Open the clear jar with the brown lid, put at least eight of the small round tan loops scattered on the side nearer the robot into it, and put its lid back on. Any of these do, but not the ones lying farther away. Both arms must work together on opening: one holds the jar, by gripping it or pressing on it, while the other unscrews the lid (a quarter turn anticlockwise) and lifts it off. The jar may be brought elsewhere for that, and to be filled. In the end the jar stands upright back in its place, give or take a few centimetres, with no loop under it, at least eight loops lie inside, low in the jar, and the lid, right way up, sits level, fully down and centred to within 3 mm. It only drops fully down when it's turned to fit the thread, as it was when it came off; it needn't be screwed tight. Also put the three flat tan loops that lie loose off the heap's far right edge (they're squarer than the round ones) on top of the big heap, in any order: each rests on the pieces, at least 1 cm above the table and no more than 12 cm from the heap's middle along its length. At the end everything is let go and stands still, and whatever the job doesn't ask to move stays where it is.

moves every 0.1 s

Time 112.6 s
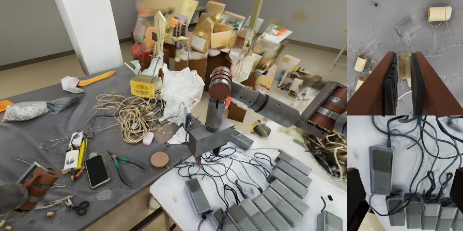C540 R530631342500600500589500545072e602583335 L320664319499600500454499589010e386628303 E500539

L527486546503521499490e513491511
L541477563504530499490e518487516
L553469573505537500490e522483519
L563462575506541501490e525480520
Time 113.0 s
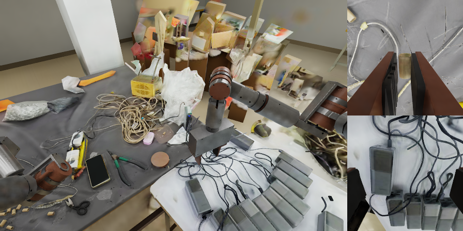C540 R530631342500600500589500545072e602583335 L339653346502600506501494600010e393622310 E500539

L570457570506541502490e526477521
L572453562505540504490e526476519
L569453551505537505490e524476517
L561458538505532505490e522479514
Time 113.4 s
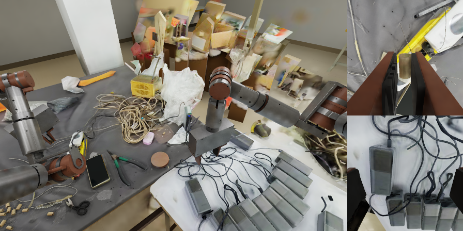C540 R530631342500600500589500545072e602583335 L369634371502599512557489581010e403613318 E500539

L546468525504524505490e517484509
L527480514502513503490e510490506
L510492505501504501490e503495503
L502498501
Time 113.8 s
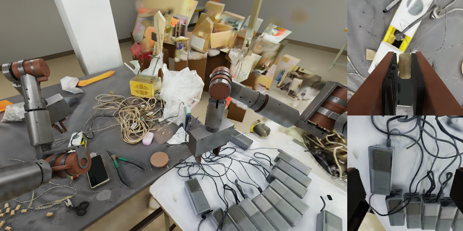C540 R530631342500600500589500545072e602583335 L379627377500599515571489570010e407609320 E500539

hold
hold
hold
L503499506501503501490e500499501
L516500521503510503490e502499501
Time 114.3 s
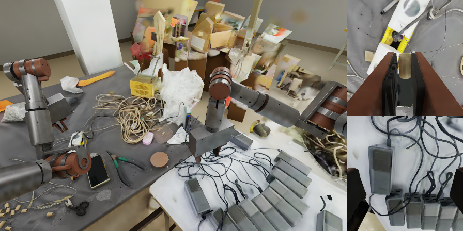C540 R530631342500600500589500545072e602583335 L381627379500599516574489567010e408609320 E500539

L535502538507519504490e505499500
L556504549509526505490e508500499
L577508552510531506490e510500499
L596514547511534504490e512501498
